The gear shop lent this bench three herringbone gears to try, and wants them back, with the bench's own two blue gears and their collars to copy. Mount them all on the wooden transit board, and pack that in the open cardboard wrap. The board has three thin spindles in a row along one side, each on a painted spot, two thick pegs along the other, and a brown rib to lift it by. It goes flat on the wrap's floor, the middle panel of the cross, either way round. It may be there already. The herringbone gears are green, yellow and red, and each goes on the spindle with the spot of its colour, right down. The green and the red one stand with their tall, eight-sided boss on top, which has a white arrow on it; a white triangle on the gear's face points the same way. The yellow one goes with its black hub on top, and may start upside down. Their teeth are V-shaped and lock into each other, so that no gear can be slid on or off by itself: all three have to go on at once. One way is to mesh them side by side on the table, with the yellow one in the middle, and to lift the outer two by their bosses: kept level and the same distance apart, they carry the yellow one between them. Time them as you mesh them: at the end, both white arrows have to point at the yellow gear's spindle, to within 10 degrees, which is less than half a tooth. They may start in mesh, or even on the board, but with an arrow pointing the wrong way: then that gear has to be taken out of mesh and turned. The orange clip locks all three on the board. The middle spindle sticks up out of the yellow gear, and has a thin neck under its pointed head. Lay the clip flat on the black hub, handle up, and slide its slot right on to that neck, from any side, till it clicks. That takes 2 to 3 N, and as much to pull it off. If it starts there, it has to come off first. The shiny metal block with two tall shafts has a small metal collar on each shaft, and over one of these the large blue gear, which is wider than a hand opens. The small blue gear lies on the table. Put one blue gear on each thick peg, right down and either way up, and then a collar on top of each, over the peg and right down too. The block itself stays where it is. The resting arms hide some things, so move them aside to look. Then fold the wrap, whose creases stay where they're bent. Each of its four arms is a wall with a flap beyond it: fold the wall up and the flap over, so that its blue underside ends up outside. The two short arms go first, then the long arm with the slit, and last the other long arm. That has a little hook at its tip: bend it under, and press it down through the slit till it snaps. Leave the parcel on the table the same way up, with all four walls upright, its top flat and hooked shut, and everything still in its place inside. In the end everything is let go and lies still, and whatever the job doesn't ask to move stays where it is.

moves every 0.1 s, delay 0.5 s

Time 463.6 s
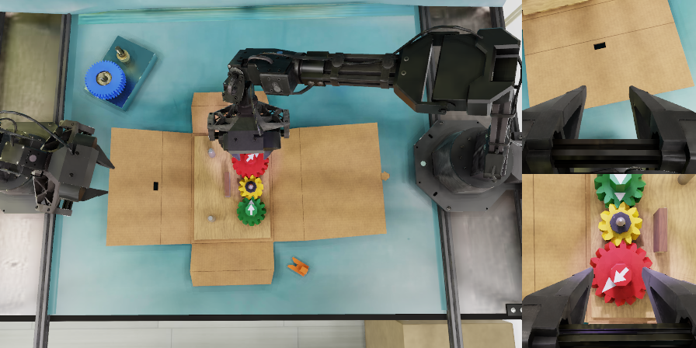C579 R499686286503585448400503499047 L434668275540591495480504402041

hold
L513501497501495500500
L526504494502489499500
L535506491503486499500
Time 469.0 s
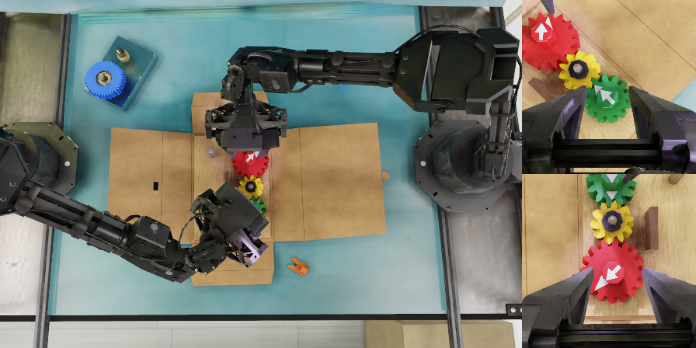C579 R497686286500585448400499499047 L498682265544577546571502430041

R505510499 L498517500
R505510499 L499516500
R505510500 L499517501
R505510499 L499517500
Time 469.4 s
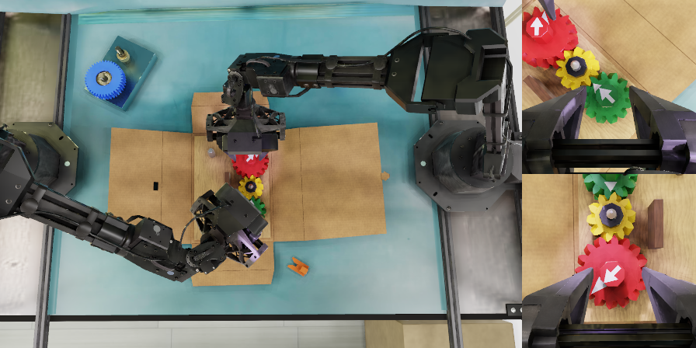C579 R496692286500585448400499499047 L498685264544577546571501430041

R503507499 L499513501
R502505500 L498512500
R501502500 L498510501
L498510501
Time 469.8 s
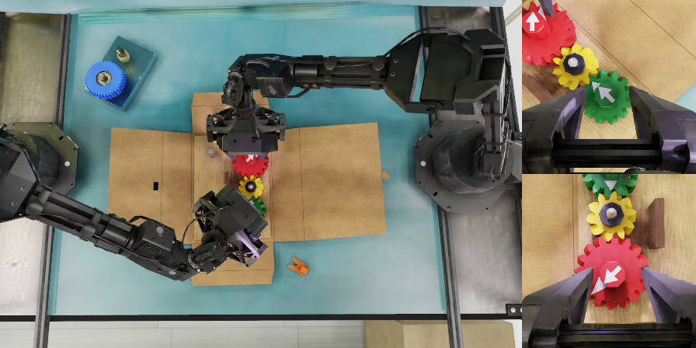C579 R497693286500585448400499499047 L498688264544577546571501430041

L499509501
L499509501
L499507501
L499504500
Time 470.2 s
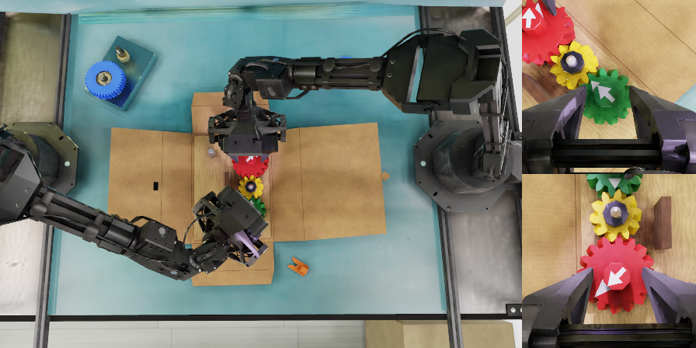C579 R497694286501585447400501499047 L499689264544577546571501430041

L500502501
hold
hold
hold
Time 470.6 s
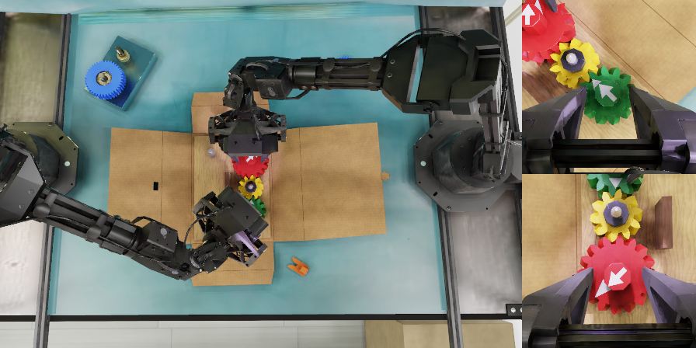C579 R498694286502585447400501499047 L498691264544577547571503429041

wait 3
R500500500500500501460 L500500500500499500460
R500500500500500501460 L500500500500499500460
R500500500500500500467 L500499500500500500473
R500499500501500500477 L501498500500500500477
R500499500501500500477 L501499499500500500477
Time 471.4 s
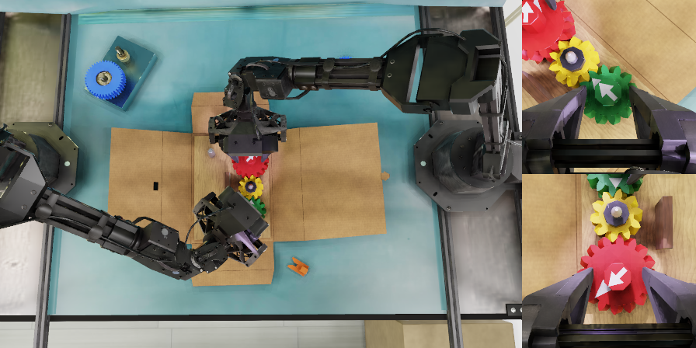C579 R498695286502585447400501499047 L498692264543577547571503429041

R500499500501500500477 L501499499500500500477
hold
hold
hold
